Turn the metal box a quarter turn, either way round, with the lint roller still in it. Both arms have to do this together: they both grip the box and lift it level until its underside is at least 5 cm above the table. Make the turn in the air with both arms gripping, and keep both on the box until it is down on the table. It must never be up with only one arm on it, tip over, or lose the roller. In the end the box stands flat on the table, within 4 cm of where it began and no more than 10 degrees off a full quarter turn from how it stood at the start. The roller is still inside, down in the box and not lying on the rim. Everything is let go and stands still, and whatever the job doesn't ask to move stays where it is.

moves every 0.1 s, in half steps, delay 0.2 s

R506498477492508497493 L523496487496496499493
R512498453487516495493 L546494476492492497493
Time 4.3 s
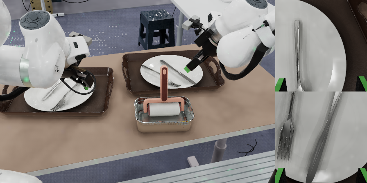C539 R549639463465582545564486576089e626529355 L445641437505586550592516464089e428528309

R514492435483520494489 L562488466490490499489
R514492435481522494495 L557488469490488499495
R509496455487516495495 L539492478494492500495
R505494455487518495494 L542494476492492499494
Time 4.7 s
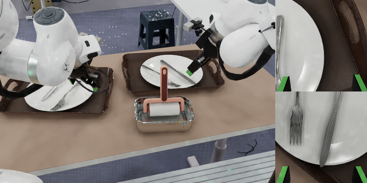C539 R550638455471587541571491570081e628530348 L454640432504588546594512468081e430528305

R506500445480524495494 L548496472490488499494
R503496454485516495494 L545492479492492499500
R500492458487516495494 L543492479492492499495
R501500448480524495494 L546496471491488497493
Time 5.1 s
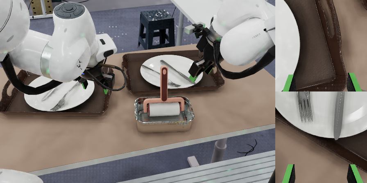C539 R552638443480593532581497559070e630531339 L466639426502592540596509474070e432528302

R497496459487514495500 L541496478494494498495
R493492464486514497494 L536494481492492499494
R495504452480524495494 L539498478488488498494
R485500440475526493490 L563496471488488498490
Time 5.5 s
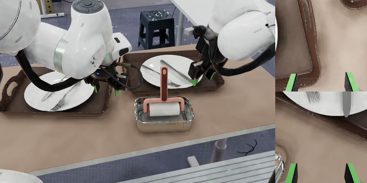C539 R552637434486596525587500550064e631532336 L474638421501593536597507479064e433528300

R481496445477526494494 L557498471489486496494
R479502451477526494490 L544502475486486497490
R476502452479524493494 L546500478486488497494
R483500471487514495500 L531498489492494497495
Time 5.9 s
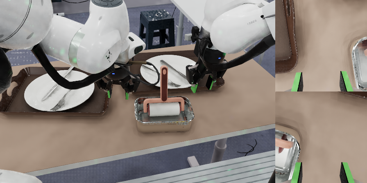C539 R550638422494599509596503529052e630532336 L484638415499596526599503490051e435528301

R486500480488512498494 L522500491494494498494
R484502478486516497494 L519502487494492498494
R481502475487514495495 L525502488494494498500
R484500484492510497500 L520500492494494498500
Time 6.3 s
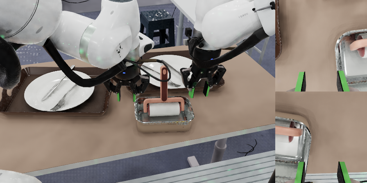C539 R546638416498600498599502516043e627531339 L491638412499598520600501496042e436528304

R489502488492508497500 L513502494494496498500
R489502488492508497500 L512500496496496499500
R487500489492508499500 L513500494
R489500490494508500500 L511502493496496501500
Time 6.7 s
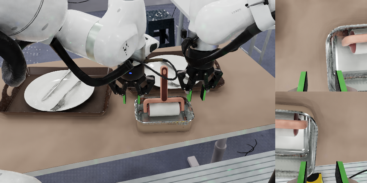C539 R544639412500600492600501508040e625530342 L494639410500599517600500499040e436528306

R489500488494508498500 L513502494496496501500
R489500490494506498500 L511500498496498499500
R491500495 L507500498
hold
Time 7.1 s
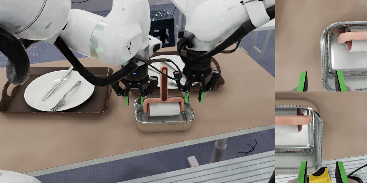C539 R542639410500599487600500503040e624530345 L496639409500599514600500502040e437528307

hold
hold
R502518501 L503518499
R503536499 L503536497500498500500
R503532499 L503530499
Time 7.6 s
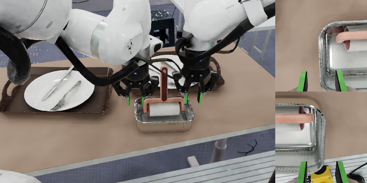C539 R541639409500599486600500502040e623530346 L497640408500599514600500502040e437528308

R498524499 L501522503
R498518499 L499518504
R498526499 L499526502
R500524500 L499522504
